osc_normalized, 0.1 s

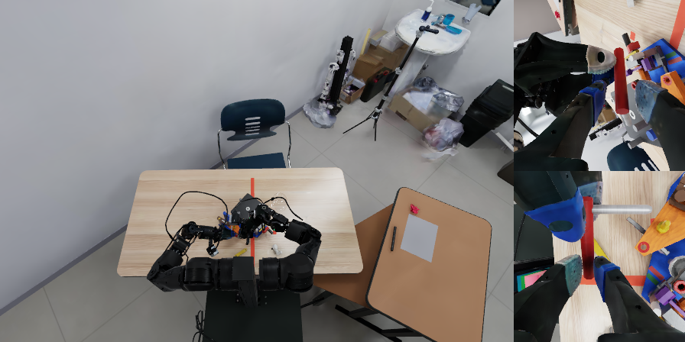R 222 54 163, -20 52 -83, 96 -5 -27, 9. L 222 86 172, 6 -87 -50, 4 50 -87, 26. Camera -172 -30 1359, 53 0 -85, -1 -100 -1

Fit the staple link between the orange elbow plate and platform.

[0.000, 0.000, 0.000, 0.000, 0.000, 0.000, 1.00, 0.000, 0.000, 0.000, -0.003, -0.003, 0.005, 1.00]
